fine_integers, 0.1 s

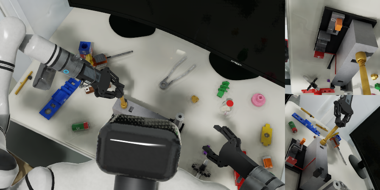R 216 -180 191, 66 63 -41, 68 -28 68, 62. L 327 98 196, -4 -75 -66, 100 -4 -1, 24. Camera -44 -20 981, 42 5 -91, 13 -99 0
21634,-18039,19139,18129,18620,16880,6200,32717,9832,19552,17586,16956,-8067,2412

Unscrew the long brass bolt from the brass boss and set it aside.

21629,-18021,19143,18137,18619,16871,6200,32585,9537,21542,17811,16942,-7951,0
